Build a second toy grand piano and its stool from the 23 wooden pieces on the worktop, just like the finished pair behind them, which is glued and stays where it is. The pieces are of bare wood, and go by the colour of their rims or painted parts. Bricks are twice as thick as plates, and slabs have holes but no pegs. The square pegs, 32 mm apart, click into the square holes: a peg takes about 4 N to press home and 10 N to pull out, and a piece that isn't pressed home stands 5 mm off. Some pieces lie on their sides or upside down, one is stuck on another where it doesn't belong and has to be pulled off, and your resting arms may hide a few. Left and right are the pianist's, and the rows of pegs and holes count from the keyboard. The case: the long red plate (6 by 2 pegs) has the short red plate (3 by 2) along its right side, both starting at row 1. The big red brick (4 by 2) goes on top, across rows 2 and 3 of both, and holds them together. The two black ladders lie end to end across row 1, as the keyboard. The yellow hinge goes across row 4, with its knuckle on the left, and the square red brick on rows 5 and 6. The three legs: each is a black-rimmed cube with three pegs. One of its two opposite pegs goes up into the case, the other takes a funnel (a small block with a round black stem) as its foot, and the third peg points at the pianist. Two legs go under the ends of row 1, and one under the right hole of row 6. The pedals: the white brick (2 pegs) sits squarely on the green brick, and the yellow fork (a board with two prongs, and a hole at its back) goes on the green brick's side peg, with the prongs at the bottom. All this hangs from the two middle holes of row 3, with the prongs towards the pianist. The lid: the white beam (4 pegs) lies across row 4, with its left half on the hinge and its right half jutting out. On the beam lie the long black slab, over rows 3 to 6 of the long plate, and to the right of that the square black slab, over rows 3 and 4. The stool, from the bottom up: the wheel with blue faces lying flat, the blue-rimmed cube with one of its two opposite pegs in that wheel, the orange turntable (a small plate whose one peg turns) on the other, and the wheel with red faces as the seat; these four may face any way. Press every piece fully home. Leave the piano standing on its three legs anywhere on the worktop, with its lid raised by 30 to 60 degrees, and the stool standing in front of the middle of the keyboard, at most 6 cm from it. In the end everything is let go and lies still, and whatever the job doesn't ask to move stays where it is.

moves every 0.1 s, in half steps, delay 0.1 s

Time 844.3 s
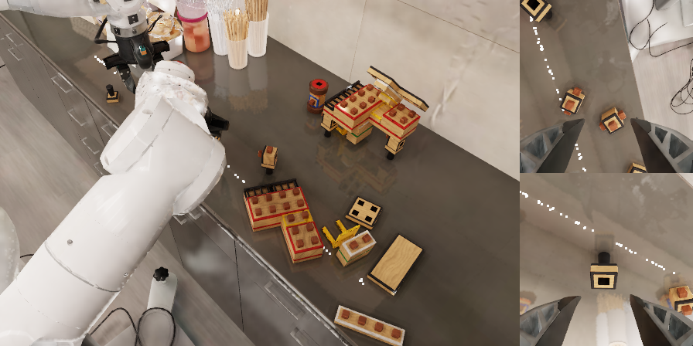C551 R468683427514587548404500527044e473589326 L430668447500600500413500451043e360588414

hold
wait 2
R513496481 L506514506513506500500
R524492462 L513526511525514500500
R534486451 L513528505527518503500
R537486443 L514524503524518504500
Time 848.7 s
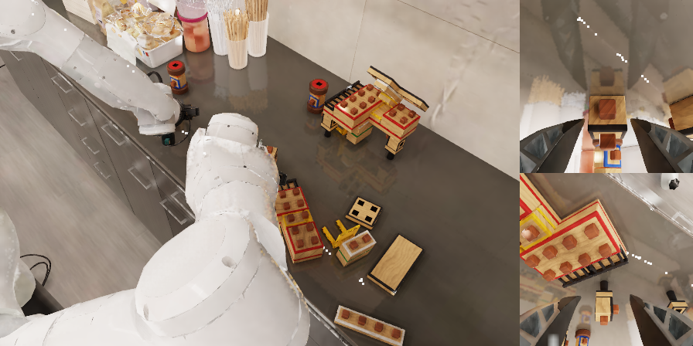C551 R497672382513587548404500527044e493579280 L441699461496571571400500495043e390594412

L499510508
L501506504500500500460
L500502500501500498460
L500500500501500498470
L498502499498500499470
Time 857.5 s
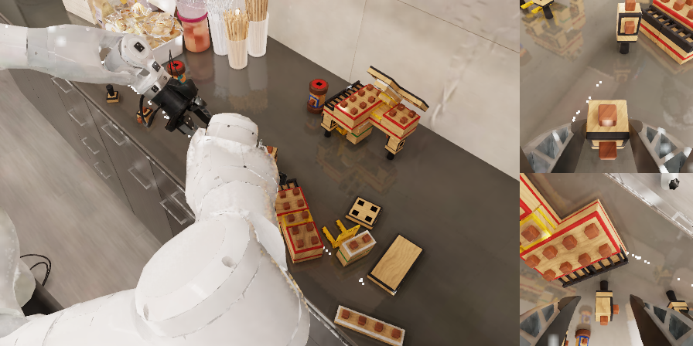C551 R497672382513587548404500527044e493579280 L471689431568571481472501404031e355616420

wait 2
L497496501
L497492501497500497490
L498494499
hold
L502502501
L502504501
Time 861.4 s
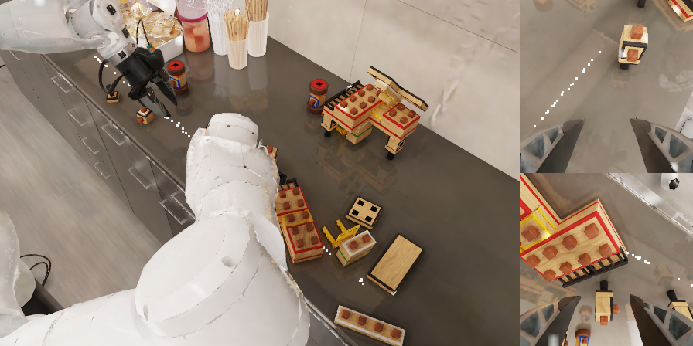C551 R497672382513587548404500527044e493579280 L445682445552584484481494402043e343611417

L460506528502494513500e494506498
L447508536502492518500
L442506543500490517500
L460504528500494511500
L462506529502494511500
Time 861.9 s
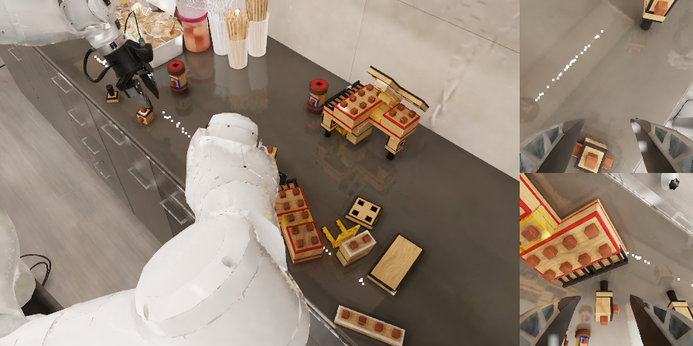C551 R497672382513587548404500527044e493579280 L431684455540591488488492401043e342611417

L448508535502492518500
L440508543502490520500
L463504527500494511500
L460506528502492511500
L447508536502492518500
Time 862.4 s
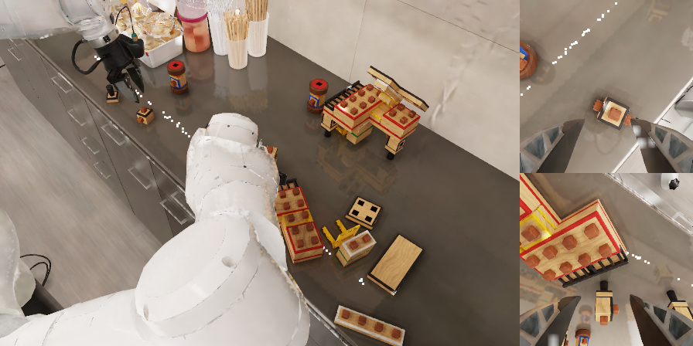C551 R497672382513587548404500527044e493579280 L419685463528596492496493400043e343609417

L440508543504490518500
L462506529502494511500
L461506527502494511500
L450506533503492516500
L448506535503490516500
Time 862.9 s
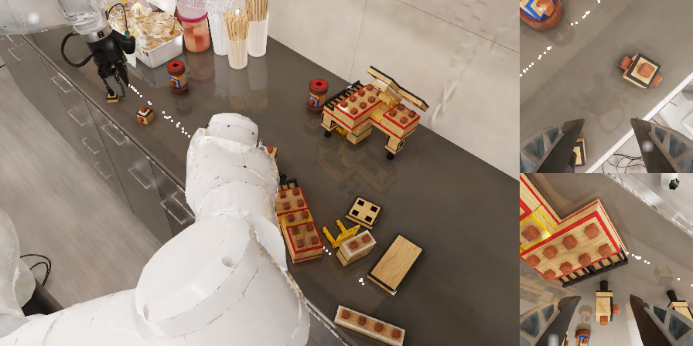C551 R497672382513587548404500527044e493579280 L407687472515599496503495400043e345608417

L460506528504494512500
L469504523503496510500
L474502519501496509500
L478502515502496507500
L481504512502496505500
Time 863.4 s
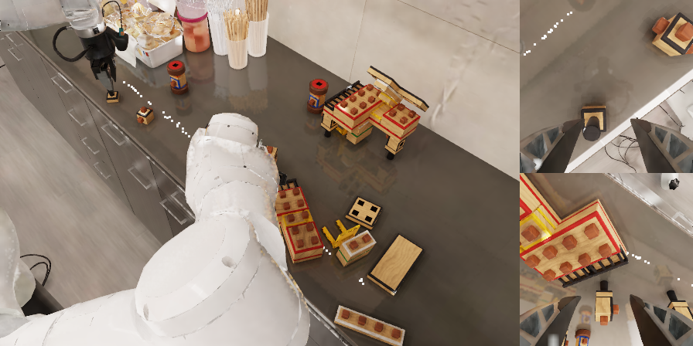C551 R497672382513587548404500527044e493579280 L397688478505600499509498400043e347607418

L483504511501498504500
L486504510501498504500
L487504508501498504500
L485504507501498504500e508488501
L485504507501498504500e511486500
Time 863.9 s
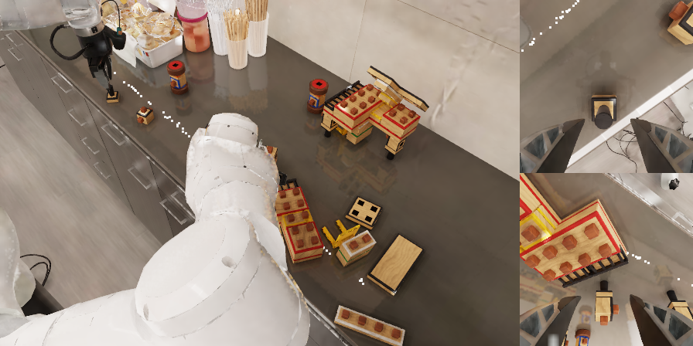C551 R497672382513587548404500527044e493579280 L394689481502600500511499401043e349607418

L492500506
hold
hold
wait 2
L500520500
L500536500
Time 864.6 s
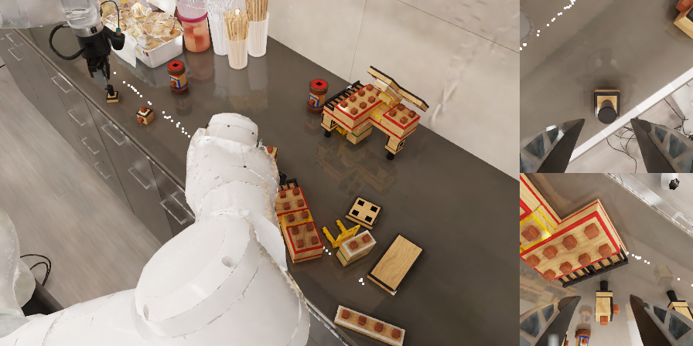C551 R497672382513587548404500527044e493579280 L393690482500600500512500401043e350606418

L501538498
L502526501
L502522501
L500518500
L501516498
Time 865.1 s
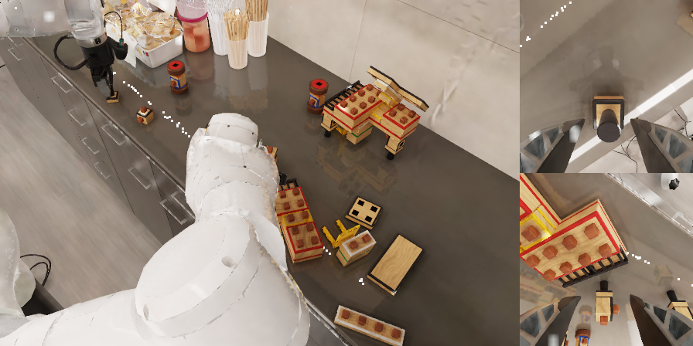C551 R497672382513587548404500527044e493579280 L392698482500600500512500401043e351609419

L503516499
L501516498
L501514498
L502512501
L500508500500500500460
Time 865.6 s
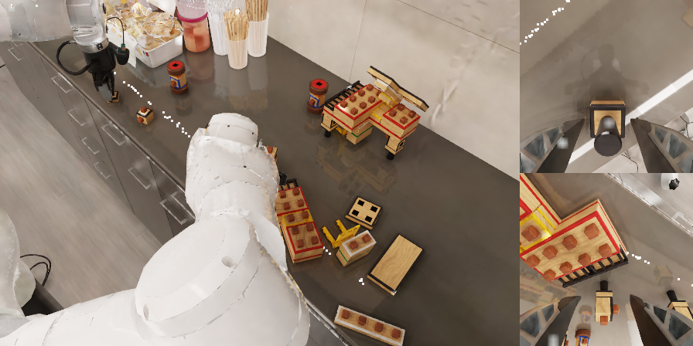C551 R497672382513587548404500527044e493579280 L392701482500600500512500401043e352610419

L500502500500500500460
L501502498500500500470
L501502498500500500470
L501500498500500500470
hold
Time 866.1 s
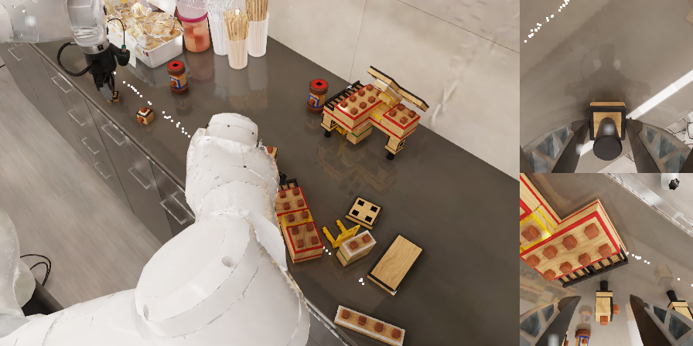C551 R497672382513587548404500527044e493580280 L393702482500600500512500401031e352610419

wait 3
R492498510505502515500 L501478498499500497490
R486494521510502531500 L503456499499502496490
R489494524513504534500 L521452488496506486490
R491494525512504532500 L540458472492510476490
R493496514507502522500 L533472478495508479490
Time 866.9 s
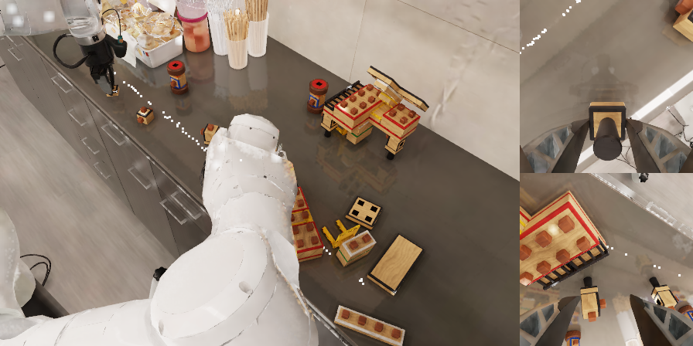C551 R493671386497584554406478528044e495584278 L396694479507600498509497400031e348608418

R495494515507504522500 L538480475495508479490
R489494519511504529500 L552480465492510474490
R495496515509502522500 L543482473495508479490
R495496515507502522500 L543484473495508479490
R491494520509502529500 L555480464493510472490
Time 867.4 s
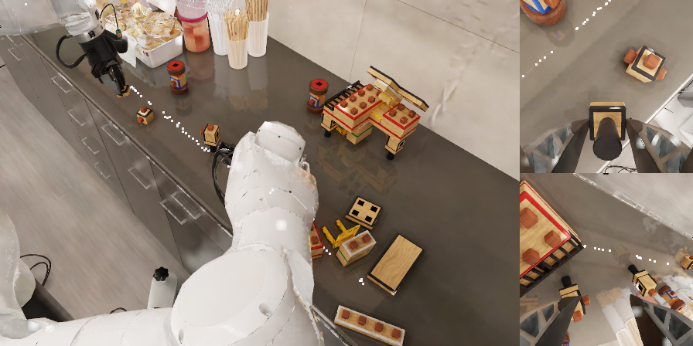C551 R491670390480577560414457527044e498589277 L407689472527596490500490400031e343609417

R497496516507504524500e511532498 L542486470495510479490
R497496514507504522500e511534498 L540488472495510479490
R489492519512504527500 L553482464492510474490
R493498514509504522500 L542486472492508480490
R495498515507502522500 L542486472495508479490
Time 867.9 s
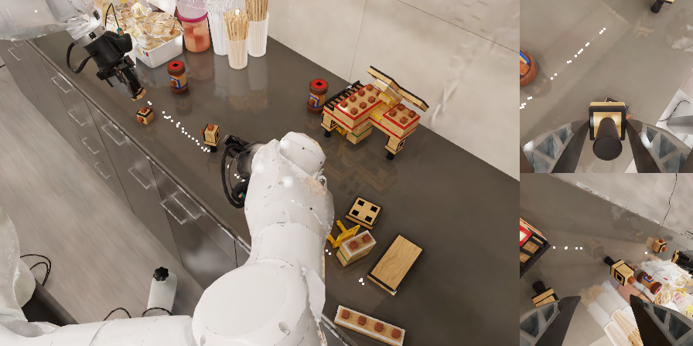C551 R488668394465566567427436524044e500596278 L419684463546587481488485402031e340610416

R491492520509502529500 L552484465492510474490
R494496517507502524500 L540488470492508480490
R492498516507502522500 L540488470494508481490
R489494519510504527500 L554480462495510473490
R493498514507502522500 L540486470495508479490
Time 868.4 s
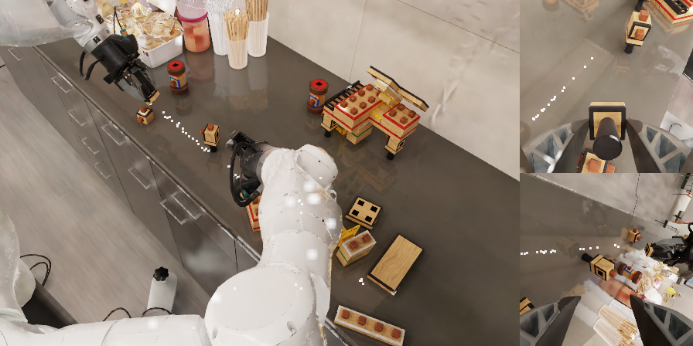C551 R486667398454553571441422520044e502602279 L430680456560576473478483404031e340612416

R492498516508502524500 L538486469492508480490
R488494521511502529500 L550482460492510474490e508522503
R491500514507502522500 L539488467495510479490e506522502
R493496514507502522500 L539484467495508479490
R491492520509502529500 L548478460492510474490
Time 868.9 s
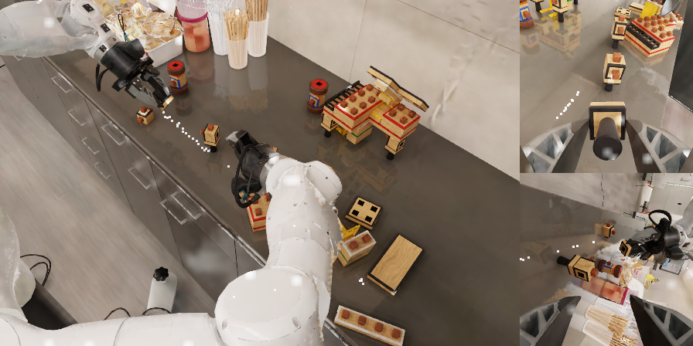C551 R483665403445534576463408513044e502610283 L442676446572558462465483408031e342616417

R492500516507502524500 L540486463492510480490
R492498516507504522500e501538509 L540488465494508481490
R489492519510504527500e498544512 L548482460492510474490
R490496516507502524500 L538486465493510478490
R492498516507502524500 L537486466495508479490
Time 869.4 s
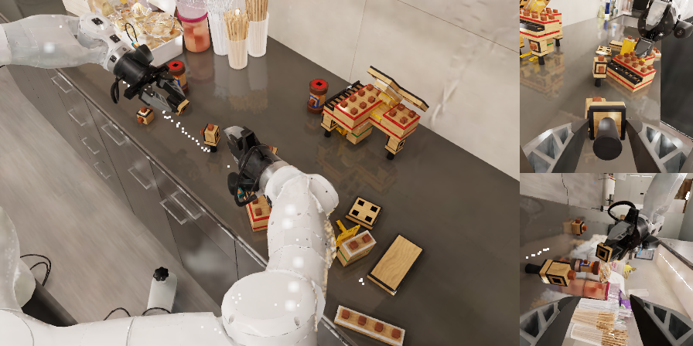C551 R480664407441514579485401507044e502618286 L454671436579538452454486412031e346620418

R491492520512502527500 L546482461494510475490
R491500514507502522500 L539488463494508481490
R497502508503500510500 L537488466494508481490e525528502
L540484465493508478490e529532502
L539484467493508478490
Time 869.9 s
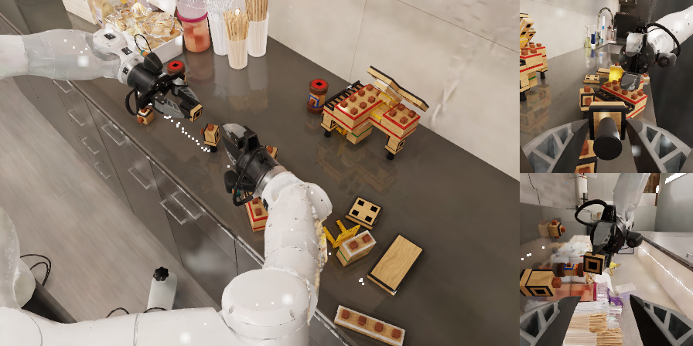C551 R478663410440500580501400501044e501624290 L464667426581519444445492417031e352624419

L523490483496504488490
L518496485497504490490
L518492485498504489490
L519496483497504490490
L515494488498504493490
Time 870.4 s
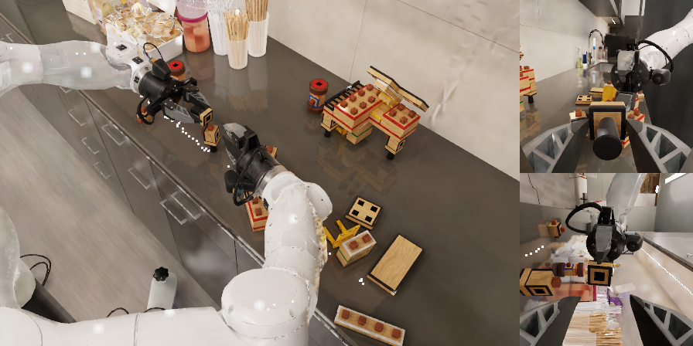C551 R478663410440500580501400501044e501624290 L469665421580508440441495420031e357628419

L512496489498502495490
L512496491498502493490
L512498489498502493490
L512496489498502495490
L511496493499502496490
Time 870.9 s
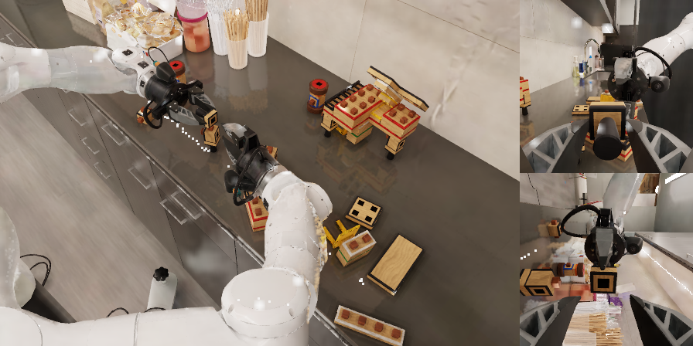C551 R478663410440500580501400501044e501624290 L473663418579502438438498421031e360630419

L505498498
hold
hold
hold
R491500514
R481498525
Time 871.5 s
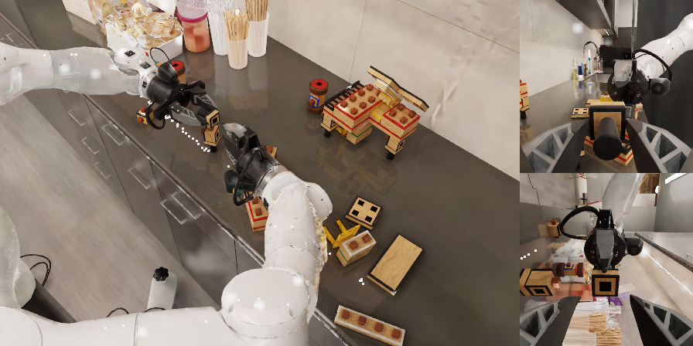C551 R478663411440500580501400501044e501624291 L474663418578501438438499422031e362631419

R480498527
R487500519
R490502516
R493502514
R493500513
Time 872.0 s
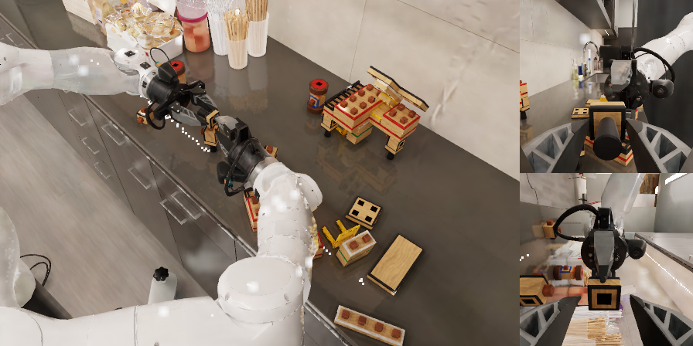C551 R474662416440500580501400501044e500625295 L474663418578500438438499422031e362631419

R493500513
R493500513
R493502513
R497502509
R499500504500502500460
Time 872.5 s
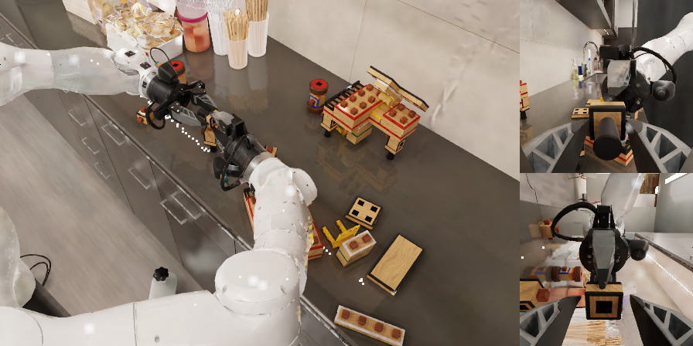C551 R472662419440500580501400501044e499625297 L474663418578500438438499422031e362631419

R502500501500502500460
R502500501500502500471
R502500501500500500471
R503500499500500500471
hold
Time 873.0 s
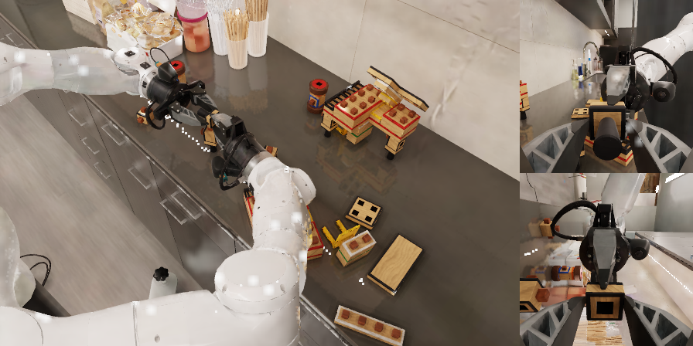C551 R472662419440500580501400501030e499625297 L474663418578500438438499422031e362631419

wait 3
L500500500500500500514
L500500500500500500514
L500500500500500500511
hold
hold
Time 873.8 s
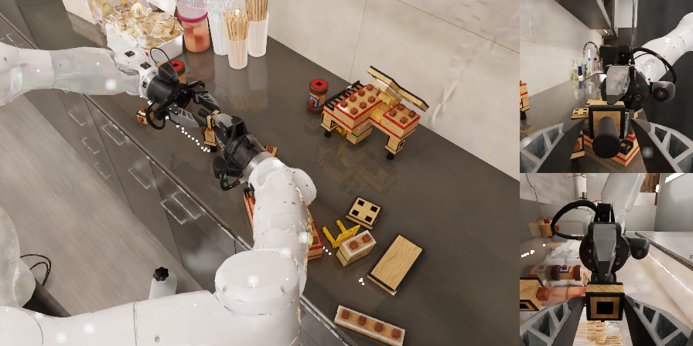C551 R472662419441500580501400501030e499625297 L474663418578500438438499422043e362631419

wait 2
L482500515
L467500527
L465502534
L481500519
L485500514
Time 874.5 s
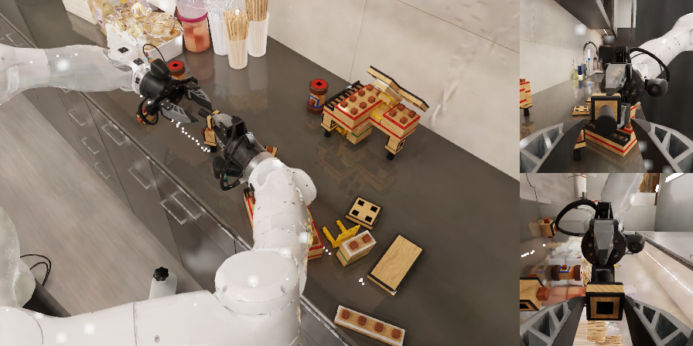C551 R472662419441500580501400501030e499625297 L468663422578501437437499422043e360631419

L483498513
L481500517
L485498514
L487498512
L490500511
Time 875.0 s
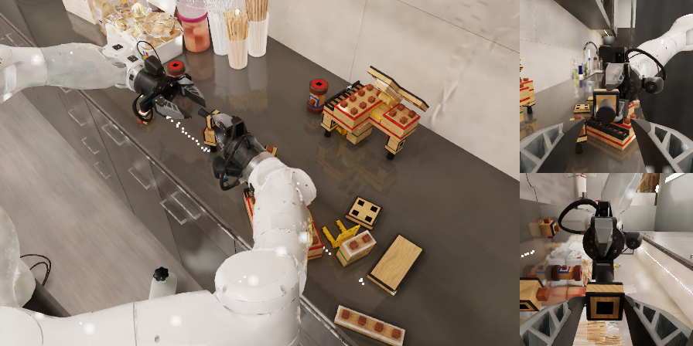C551 R472662419440500580501400501030e499625297 L464663425578500437437499422043e359631419

L488500511
L488500511
L493498508
L497500503
hold
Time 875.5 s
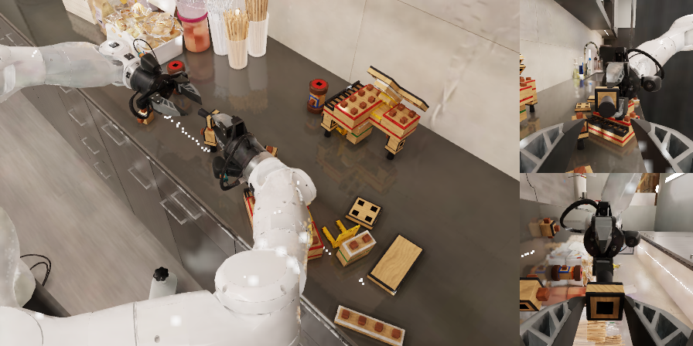C551 R472662419440500580501400501030e499625297 L462663427578501437437499422043e358631419

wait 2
L489504507514506503500
L478512514528510506500
R495508496492498487490 L479512518534512506500
R490518492485494471490 L478516515533514508500
R491514490484492467490 L479514516533512508500
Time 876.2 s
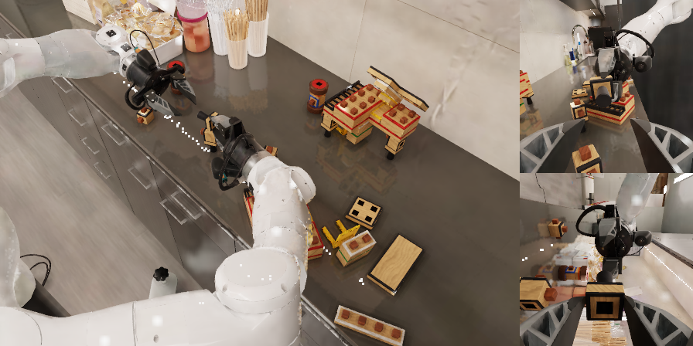C551 R471664419440507579494400505030e499623297 L458666429573516433431511428043e359628419

R491514490484492467490 L477514517534512506500
R491516488484492467490 L475514517534512506500
R491516490486492468490 L477516517533512508500
R489516490483492469490 L478514515533514508500
R487516489483492469490 L478514515533514508500
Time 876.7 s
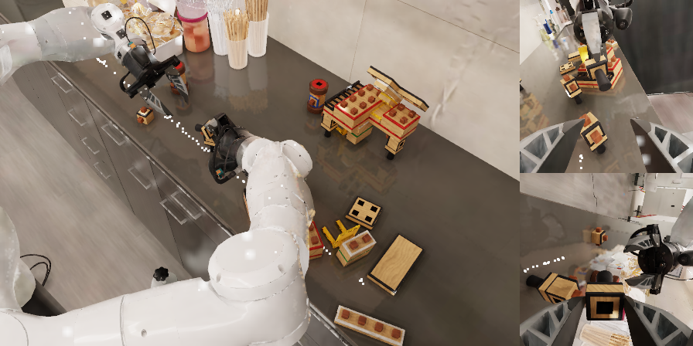C551 R469670416441537572464408518031e499612297 L452670434563542434423527443043e359622420

R489514490484490467490e494470506 L476512515533512508500
R489518490484490467490e492472510 L476514515534512506500
R486512493485492469490 L476514515534514506500
R486514491484492467490 L476514515533514508500
R489516490484492467490 L478512515533514508500
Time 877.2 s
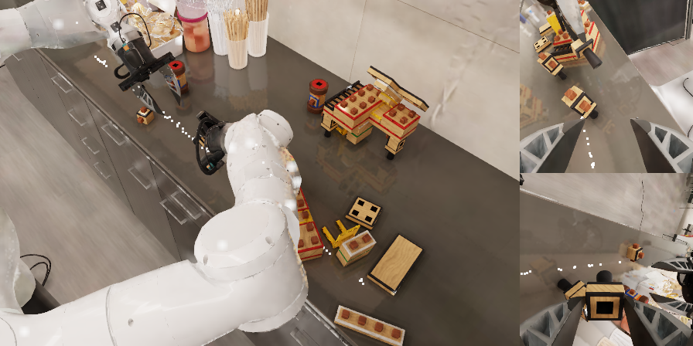C551 R467675414452564560438427527031e497603301 L445674438552565445415537463043e356616420

R489516490483492469490 L478514515534514506500
R489518488483492469490 L476514515534514506500
R489518488484490467490 L476512513533514508500
R491518488482492466490 L478512514533514508500e477478494
R491516490482492468490e474480533 L476512513534512506500
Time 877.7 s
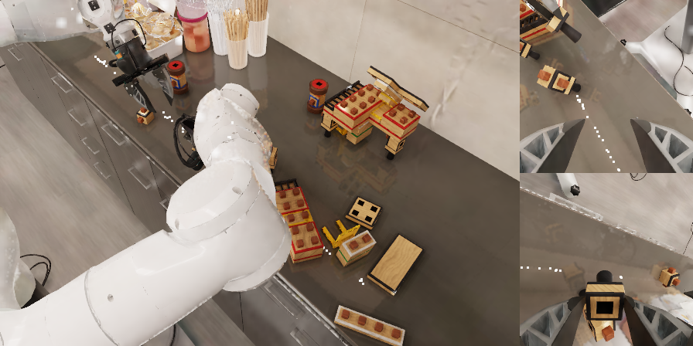C551 R464680411471584546417454532031e491594308 L439678443541583463409539487043e350612419

R491516490483490469490e471486534 L474516514533514508500
R492516493485492469490 L476514513532514507500
R494516492484492467490 L479512512532514505500
R496518492484492467490 L476514513534514506500
R498526495485494471490 L476514513533514508500
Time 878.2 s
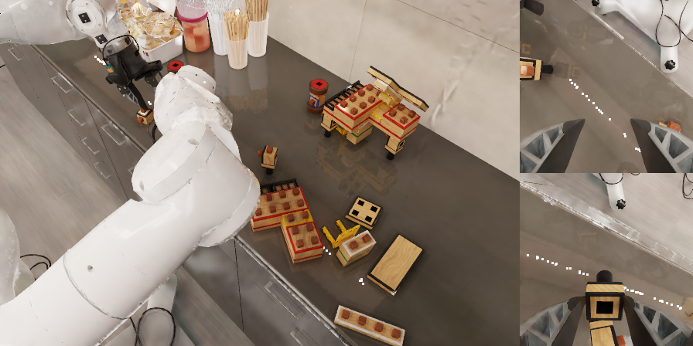C551 R462685409495595531406485530031e482590318 L432682448533594487407534510043e343610417

R501534496487494476490 L476512513532514507500
R503520497494496487490 L478512514532512505500
R503506497 L478514514534512506500
R504500499 L479514512533514508500
R504500499 L479512512532514507500
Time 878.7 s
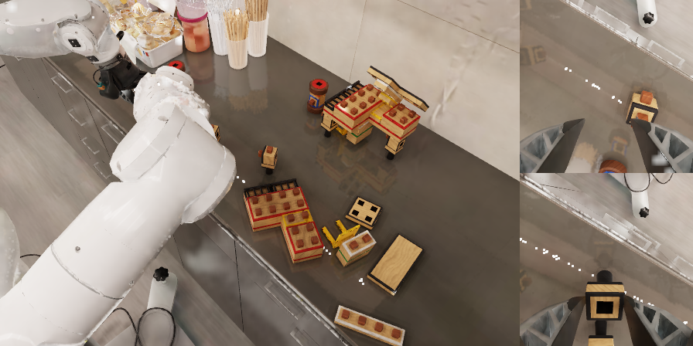C551 R462690408506597524404499527031e476590324 L426685453526595514407521530043e336612414

R504500499 L488506504518508504500
L489508502516508503500
L486510510522508504500
L483512505520508505500
L492508499509506503500
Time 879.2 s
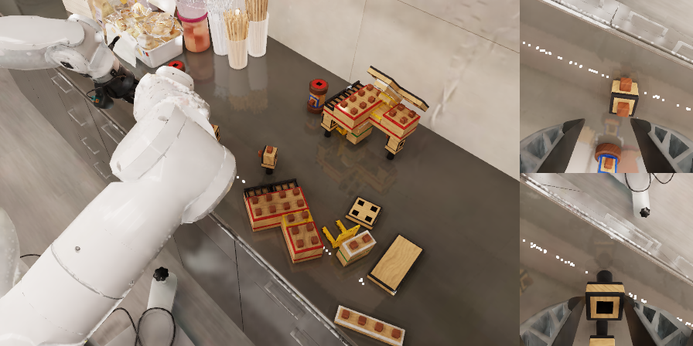C551 R462690408506597524404500527030e476590324 L423687456525592531409511540043e331613412

L494506500508504501500
L490506505514506503500
L488510504514506503500
L490510505514506503500
L490508503509504503500
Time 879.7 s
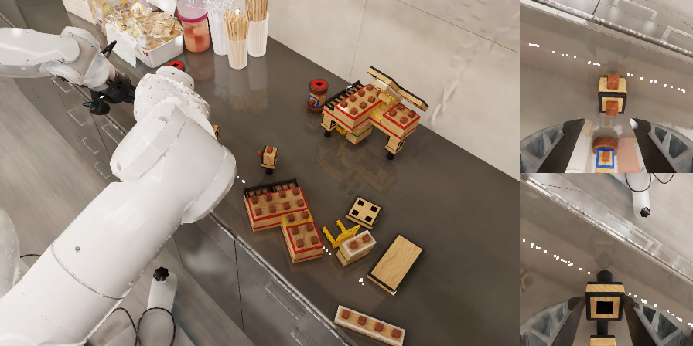C551 R462690408506597524404500527030e476590324 L420688457524588542412502547043e329615411

L496504499
hold
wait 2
R500514500
R500530500
R496526499
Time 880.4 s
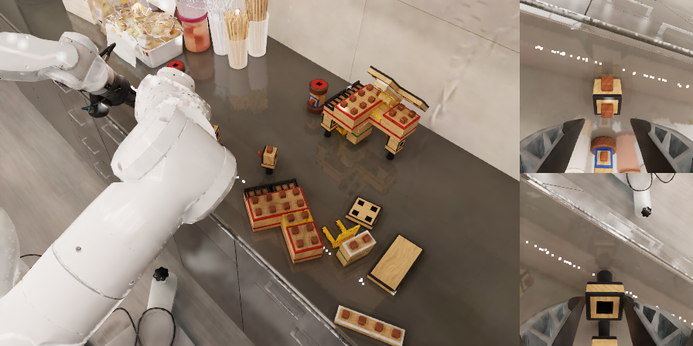C551 R463691408507597524404500527030e476590324 L419689458524587544412500548043e328615410

R494514498
R495504502
R494504500
R496502501500500500515
R496502501500500500515
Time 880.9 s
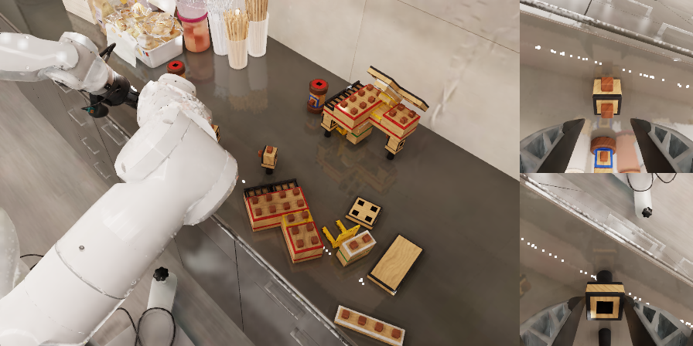C551 R463694408507597524404500527031e476592325 L419689458524587544412500548043e328615410

R496502501500500500512
R496502501
hold
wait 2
R498476495
R497452490
